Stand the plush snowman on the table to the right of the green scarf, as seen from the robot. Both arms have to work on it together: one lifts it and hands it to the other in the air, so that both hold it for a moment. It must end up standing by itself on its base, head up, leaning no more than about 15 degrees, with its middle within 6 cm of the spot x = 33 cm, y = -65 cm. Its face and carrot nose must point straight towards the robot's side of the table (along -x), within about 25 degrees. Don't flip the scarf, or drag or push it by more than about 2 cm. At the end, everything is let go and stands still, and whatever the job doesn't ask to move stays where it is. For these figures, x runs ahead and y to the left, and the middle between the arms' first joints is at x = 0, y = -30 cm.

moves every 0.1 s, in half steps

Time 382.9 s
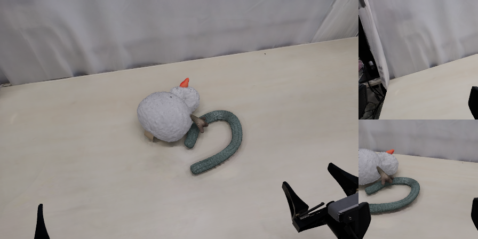C557 R566635301469527591594491534100 L422622280482505598593533515101

L507458517490506500500
L515416535482510499500
L523388556476514500500
L527384571475516502500
L532402586473516502500
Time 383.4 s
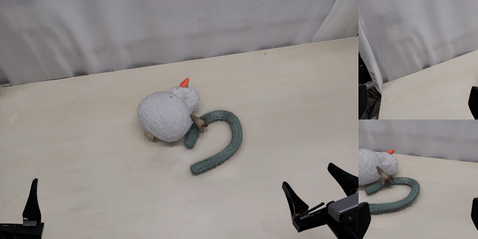C557 R566635301469527591594491534100 L426605289490519598594534503101

L535416595473514502500
L536436591475512502500
L533452584479508503500
L530464578481508503500
L520478552488504500500
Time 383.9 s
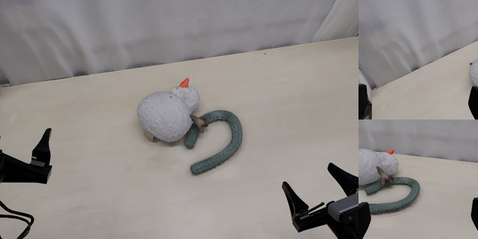C557 R566635301469527591594491534100 L432593307497534594593536490101

L524482553489506502500
L534484562488508502500
L541480574486508502500
L532486554490506500500
L534494554489506502500
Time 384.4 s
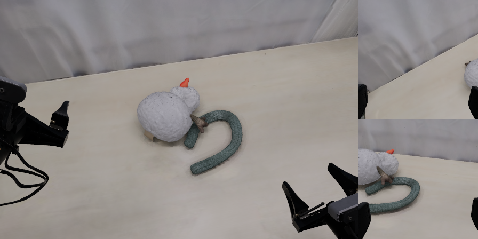C557 R566635301469527591594491534100 L438591320500543590592536483101

L539498561489508504500
L545494572487508504500
L534496552491506503500
L536502551491506503500
L546508556489506502500
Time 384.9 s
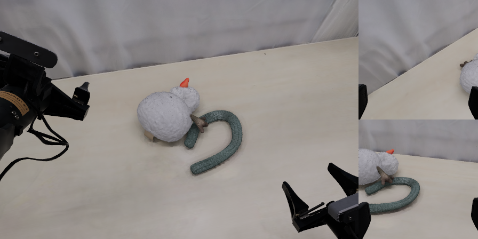C557 R566635301469527591594491534100 L444591331502549587590537477101

L554510566487508504500
L541508547491506503500
L539514545491506503500
L546516550491506503500
L557520560489508504500
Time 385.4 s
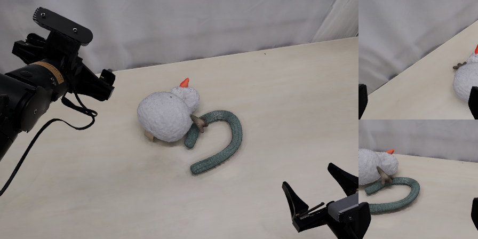C557 R566635301469527591594491534100 L453594342504556583588537471101

L544516544491506503500
L544522540491506505500
L550526543491506505500
L561530550491506505500
L545524536493504503500
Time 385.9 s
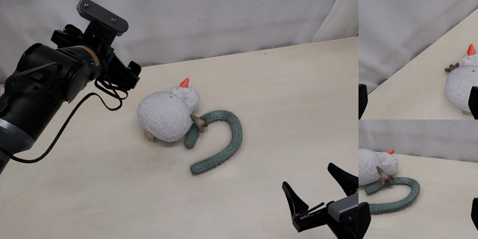C557 R566635301469527591594491534100 L464602353506563578585537463101

L545528534493504503500
L549530536493504505500
L558536542491506505500
L544530529493504503500
L542534525493504505500
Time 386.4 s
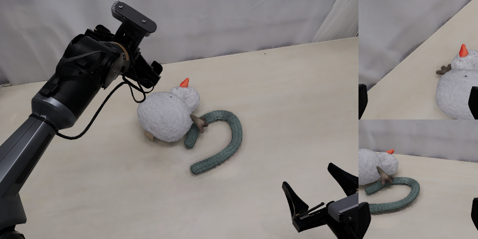C557 R566635301469527591594491534100 L473610361506568573583537458101

L550538526493504505500
L560544532493506505500
L545534522493504503500
L541538519493504505500
L545542520493504505500
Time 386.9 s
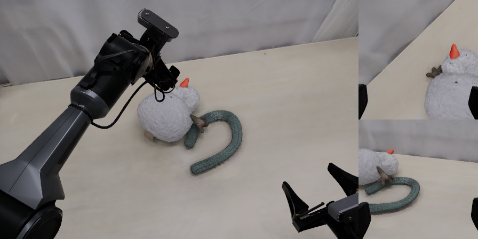C557 R566635301469527591594491534100 L481618366506572570581538454101

L557550522493504505500
L544538513495504505500
L543542509495504505500
L545544511495504505500
L553552513493504505500
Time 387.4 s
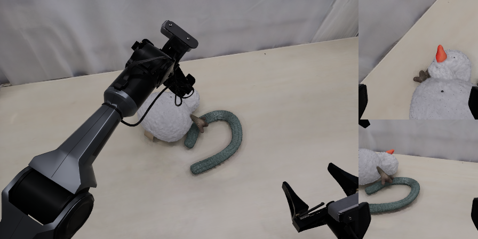C557 R566635301469527591594491534100 L491629369506575566577538449101

L541540507495502503500
L540546503495502505500
L544548503495504505500
L548554504495504505500
L538544500495502503500
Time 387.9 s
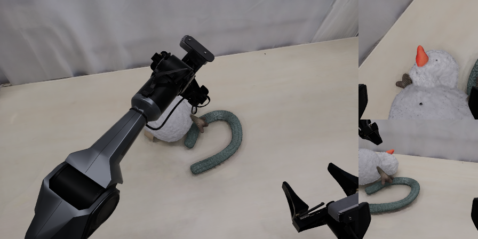C557 R566635301469527591594491534100 L500643370505579561574538445101

L531538497495502503500
L525528498497502504500
L523524498
L523522498500502502500
L521518497
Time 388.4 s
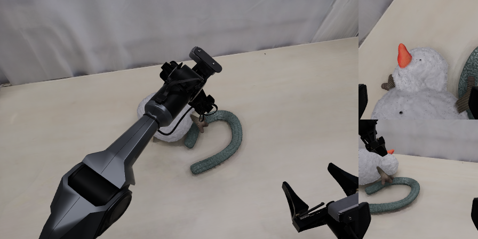C557 R566635301469527591594491534100 L504650370504581559572538442101

L518512499500500502500
L514506498
L512506498
L512506498
L512508498500500500500
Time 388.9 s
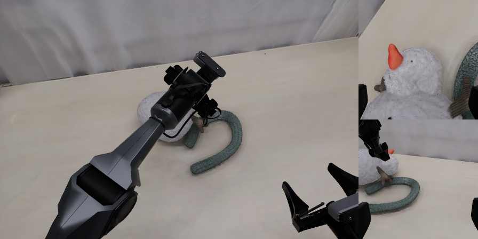C557 R566635301469527591594491534100 L507653369504582558571538441101

L512504500
L508498499
L507494497
L507492497
L507492497
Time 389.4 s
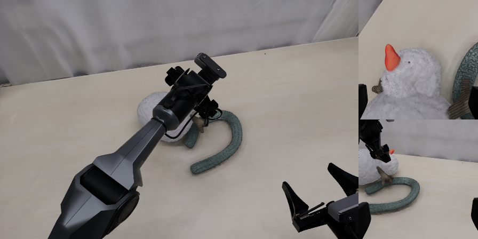C557 R566635301469527591594491534100 L507655370503582557571538441101

L507492497
L504494499
L502496498
hold
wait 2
L484520514496496499500
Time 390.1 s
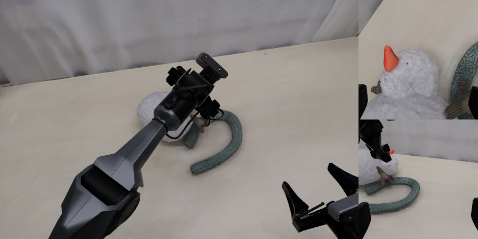C557 R566635301469527591594491534100 L508654369504582558571538441101

L469542527492494497500
L467548527492494497500
L461566528490494498500
L463574528490496500500
L478554521494500499500
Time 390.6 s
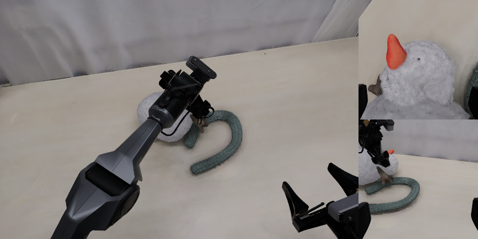C557 R566635301469527591594491534100 L502665374501584554574535443101

L483552515494502499500
L486552514494502501500
L490552514
L488550512494502501500
R490492498488500510500 L487538508494502501460
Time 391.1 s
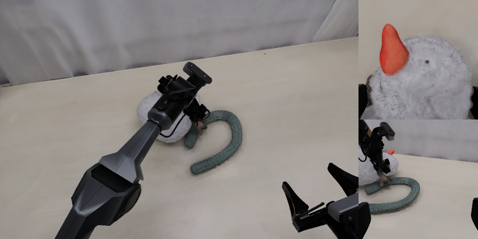C557 R566635301469527591594491534100 L501672376502585553574534442101

R482486497476498520500 L487528504494502501460
R474478498467498527500 L486520500494500501460
R470474497465500531500 L488518498496500501460
R464476498463500530500 L488506498497500504460
R460478497463500530500 L488494498499498504460
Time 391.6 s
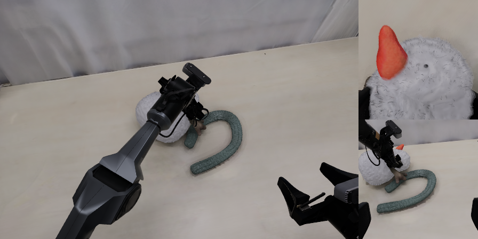C557 R561631300463540584593516534100 L501673377502585552574534442079

R456478499461498530500 L490470496503498505490
R454476498461500530500 L493450495507498507490
R456476499463500526500 L493424491511496508490
R456478499466500525500 L500400490517498505490
R464484500472500520500 L506402491518500503490
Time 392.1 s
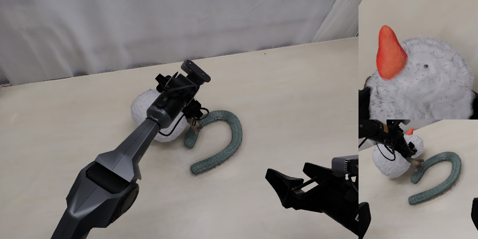C557 R553627300454551572588539528100 L498668375496585552573538444079

R465486500473500516500 L508396489522500502490
R465486500473500516500 L506396487524502502490
R465484500473500516500 L505398483522502502490
R461484502473500516500 L504394478524504500490
R457482501471498518500 L502392474524506500490
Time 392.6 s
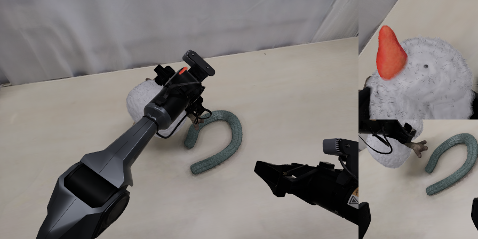C557 R546624301448558562582553519100 L497652370493579560572546448079

R457484501471498516500 L503396472524506500490
R455482501471498516500 L500398465524508500490
R457482501471498516500 L498402461525508498490
R457484501473498516500 L497408459523508498490
R454484498471498516500 L495410455523510498490
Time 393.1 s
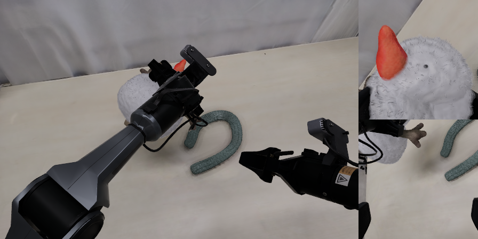C557 R536621301440563549575566507100 L495635361494571570569553451079

R451484500469498515500 L494412448523512498490
R453484500471498516500 L494418448523512498490
R453484500471498516500 L491422444523514498490
R449484500469498515500 L490426438523514498490
R452482498469498513500 L490432438521516497490
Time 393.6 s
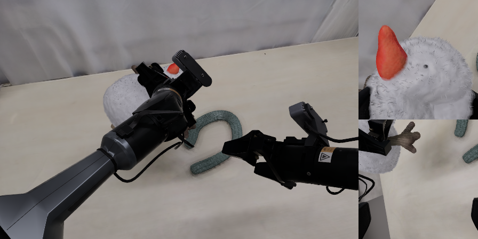C557 R527618302433565536568573492100 L491623348498563577566559453079

R450482498469498513500 L489440433521516495490
R448484498469496513500 L485446429519518495490
R450486498469496513500 L485452431519518495490
R447486499469496513500 L485460429517520497490
R448484498467496513500 L484468424517520495490
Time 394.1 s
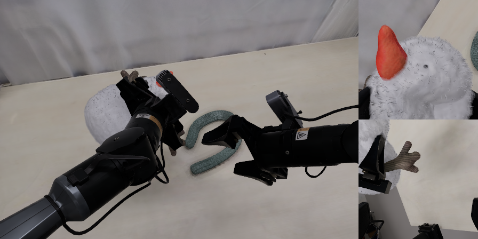C557 R517616303428566521562575477100 L486616333507556583562562452079

R448482498469496513500 L486474427517520497490
R448484498469496513500 L484482424515522496490
R446484497467496513500 L484488422515522496490
R448484498468496511500 L484494424513522496490
R448486496468494511500 L485500429511522496490
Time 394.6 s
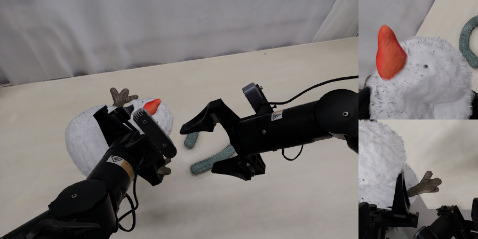C557 R508614304423563508556574464100 L481615319516550585557565450079

R452486496470494509500 L486506435509522495490
R456488495474494510500 L489506442509520495490
R463488494478496509500 L494504450507516495490
R466490495481496507500 L498504461507514497490
R468490495481496507500 L499502469507512497490
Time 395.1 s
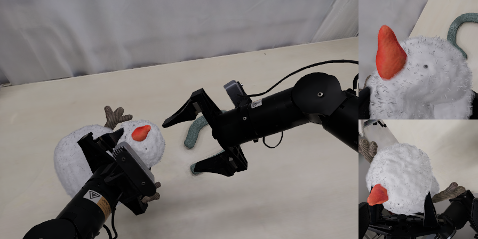C557 R500612305419559497553571453100 L477618307526547584553566447079

R473492493483496505500 L500502474505512497490
R477492492485496506500 L502500478505510497490
R479492492487496504500 L503498480504510499490
R481492495487496504500 L503498482504508499490
R481492493487496504500 L503498482504508499490
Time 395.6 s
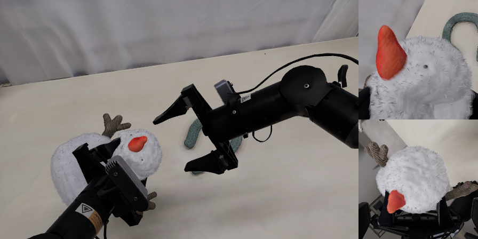C557 R495611306418556491551567446100 L475620303529546584552566445079

R483492493487496504500 L503498482504508499490
R487494494491496505500 L504496487504508499490
R491494492493496503500 L505494493502506498490
R495496493 L507492495502506498490
R495494493 L507492497
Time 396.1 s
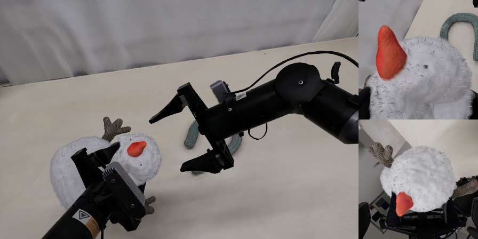C557 R494611306417554489551566444100 L475621301531546583551566445079

R497496493 L507492497
R497496493 L505492497
R497496493 L502494498
R499498496 L502496500
hold
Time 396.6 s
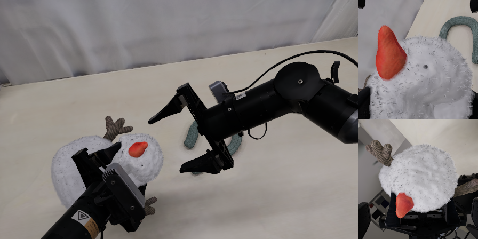C557 R493611305417554487551566444100 L476620301533545583550566444079

hold
hold
hold
R479520503
R461534504
R463534506
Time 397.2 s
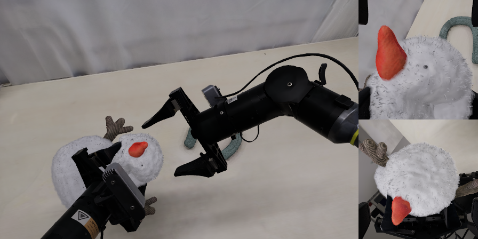C557 R490613304417554485552564444100 L476620301533545583550566444079

R466532507
R469528505
R469526503
R475524502
R481520503
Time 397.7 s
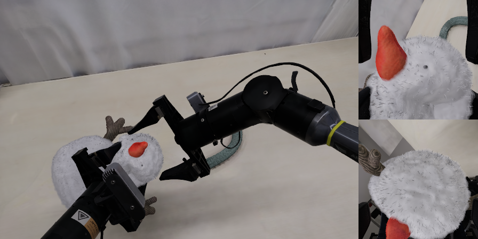C557 R483618304417554485552565444100 L476620301533545583550566444079

R483516503
R486516502
R485514504
R487514504
R487514504
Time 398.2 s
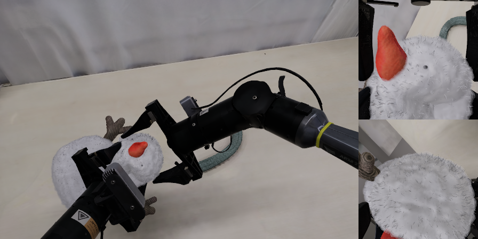C557 R480621303417554485552564443100 L476620301533545583550566444079

R491508505
R495506505504502501460
R499502506504502501460
R499502506504502499460
R501502504504502499460
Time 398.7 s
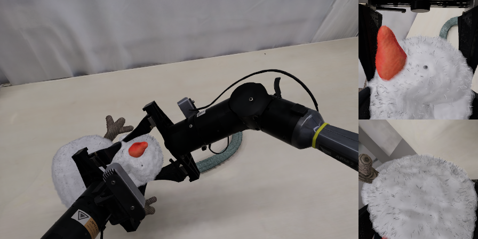C557 R479621303417554485552564443082 L476620301533545583549567444079

R501502504504502501460
R501502504504502499460
R501502504
R501502504
R502502502
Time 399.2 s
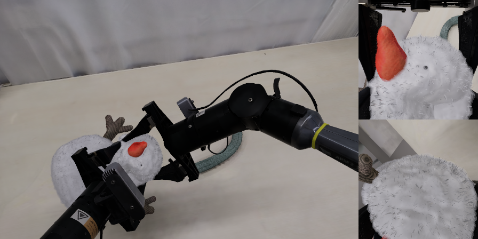C557 R479621303417554486551565444082 L476620301533545583549567444079

R504502503
R504502503
hold
hold
hold
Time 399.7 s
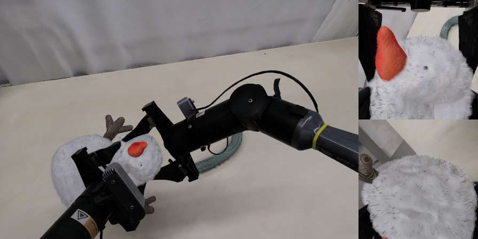C557 R479621303417554487551565444082 L476620301533545583549567444079

L500500498500498498522
L502500498500498498522
L500500500500498498517
R496492497
R494488497495500505490 L496502501
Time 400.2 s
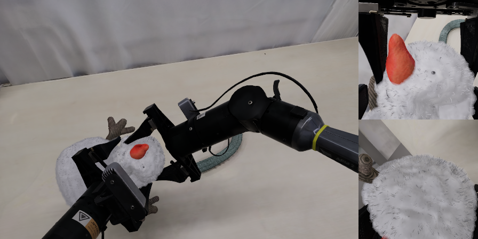C557 R480623304418556488553565446082 L477620301534544583552565444099

R494488497495500505490 L496502501
R494488499 L498502502
R496492499 L486490475
R498494500 L476476449
L469470430
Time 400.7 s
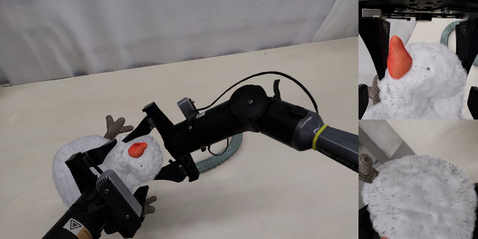C557 R479622303417554487551566445082 L475616296534542584550567446099

L466474425
R519506521513496496490 L464474425
R538512541527494494490 L464470425
R555516558540492490490 L473480453
R565520561545490487490 L481492479496496499500
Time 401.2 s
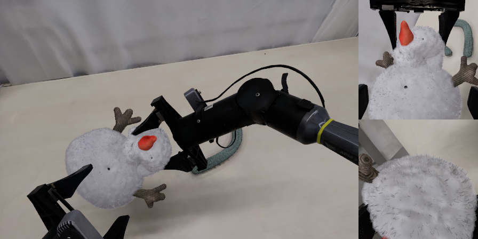C557 R483623309418557491554570452082 L469609283534543584549568445099

R548514538534490489490 L491502494
R551512535534490489490 L499504496
R559512538536488488490 L501502496
R550510530528490490490 L501504496
R557512534531490487490 L500502498
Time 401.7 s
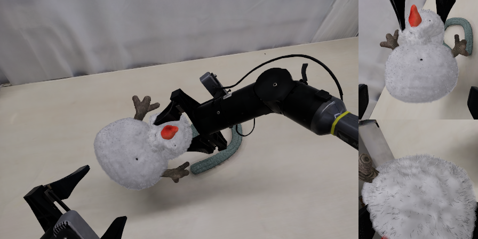C557 R494626319423564500561575474082 L468609282533543584550567445099

R563514535533488485490
R553512525529490486490
R560514528531488485490
R568514531533486483490
R558512528527488484490
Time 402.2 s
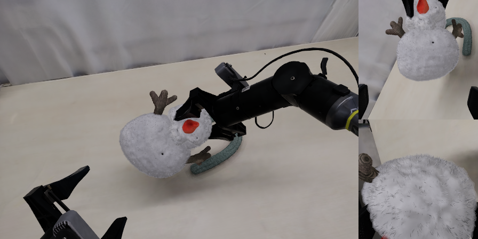C557 R506628327428569507569572493082 L468609282534544583550567445099

R562512528529488482490
R570514528530486481490
R559510522527488484490
R567512521528488480490
R573514522528486478490
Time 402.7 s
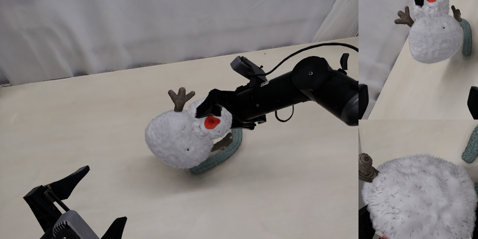C557 R516630332434574513575565509082 L468609282534544583550567445099

R565512521524488480490
R570514520524486478490
R578514519526484476490
R569512513522486477490
R575512512522484475490
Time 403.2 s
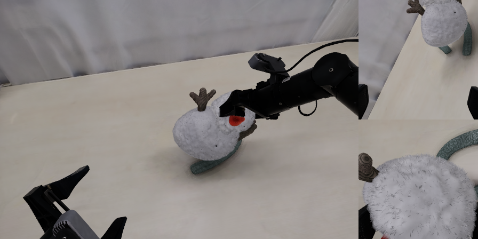C557 R532632337444580520582551527082 L468609282533544583550567445099

R579512511523482473490
R571512510520484477490
R578512509518484475490
R582512507519482473490
R574512504516484474490
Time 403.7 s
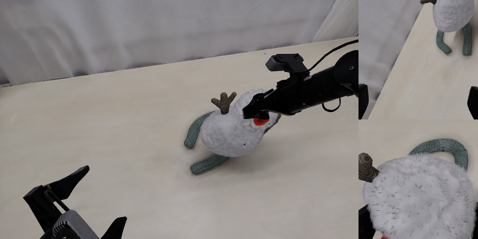C557 R545634340452584524584536540082 L468609282533544583550567445099

R579512501517484472490
R585512498517482470490
R580510497515482472490
R582510495513482470490
R586510492511480469490
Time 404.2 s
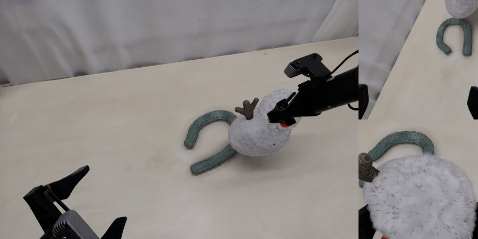C557 R560636341463589528583518552082 L468609282533544583550567445099

R579510491509482471490
R581518489509482471490
R581528487507482469490
R563524488506486477490
R544532493507490483490
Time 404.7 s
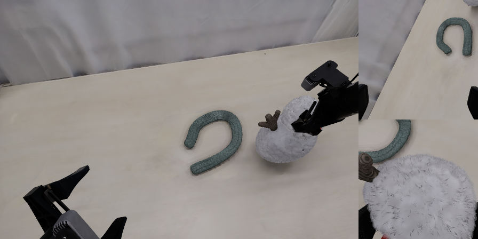C557 R575640339475593528578502563082 L468609282533544583550567445099

R529540499506494487490
R520544501506496491490
R514542502503498492490
R512530502503500494490
R508518501
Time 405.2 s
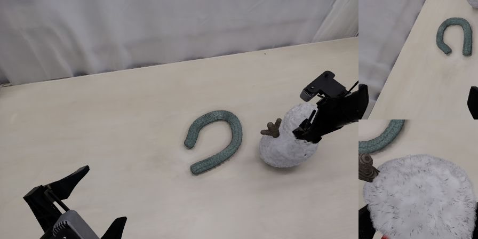C557 R578646338478593529576498565082 L468609282533544583550567445099

R506510501503500496518
R506508501503500496518
R506508501503500496514
R506508499
R505508497
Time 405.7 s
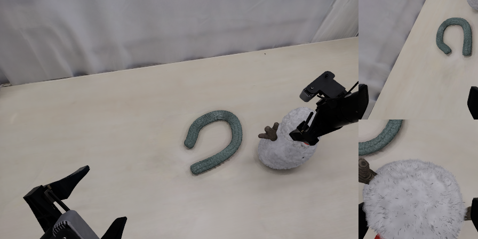C557 R578646339479593531576496564099 L468609282534544583550567445099

R503506496
R502504498
R510474489
R515444480
R516428474504498499500
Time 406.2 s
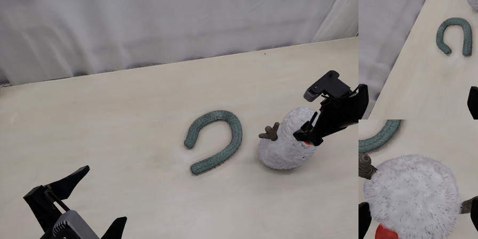C557 R580642337480593531576495564099 L468609282534544583550567445099

R514426476508500499500
R511440480510500500500
R508460487508500501500
R506466491506498501500
R501468492508498503500
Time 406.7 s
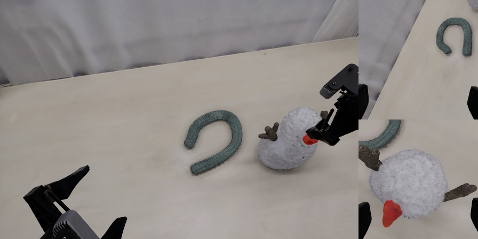C557 R582633334481591537576490564099 L468609282534544583550567445099

R501466492508500503500
R499470492508500503500
R499474494
R499476494506500503500
R499476494
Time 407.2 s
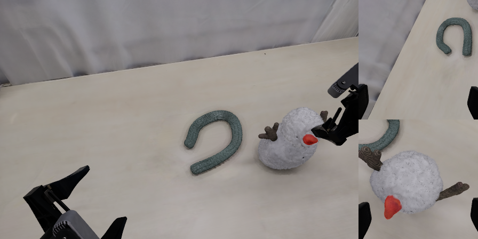C557 R583629333480589541576488564099 L468609282534544583550567445099

R499474494506500501500
R497480495
R496484497
R496490499
R496490499
R496490499
